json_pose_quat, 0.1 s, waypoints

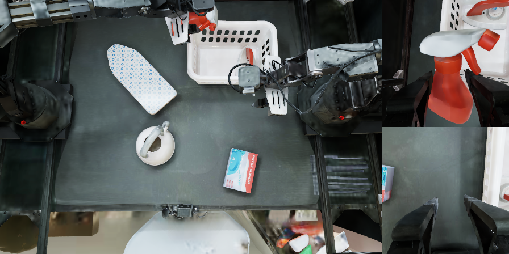R -4 -200 133, 0 33 -94, 100 1 0, 34. L 209 -39 187, 32 -55 -77, -94 -12 -31, 45. Camera -225 -19 806, 20 0 -98, -1 -100 0
{"right": {"position": [-0.004, -0.200, 0.133], "rotation": [0.121, -0.692, -0.702, -0.119], "gripper": 0.034}, "left": {"position": [0.209, -0.039, 0.187], "rotation": [0.090, 0.673, -0.657, 0.327], "gripper": 0.045}}

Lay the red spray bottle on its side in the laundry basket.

{"right": {"position": [-0.004, -0.201, 0.132], "rotation": [0.118, -0.692, -0.702, -0.120]}, "left": {"position": [0.176, -0.108, 0.189], "rotation": [0.132, 0.686, -0.690, 0.189], "gripper": 0.000}}
